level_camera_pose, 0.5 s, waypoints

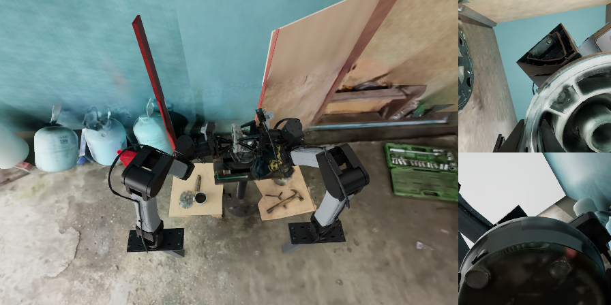R 43 747 469, -100 -8 1, -3 52 85, 98. L 15 808 468, 97 -6 23, -2 -99 -15, 11. Camera 993, 0 88 47, 100 0 0
R511687367400492501497552585098 L504702367597494523498401485011

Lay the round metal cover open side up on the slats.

R521689367400498501499549587098 L500703367598498521500400492000
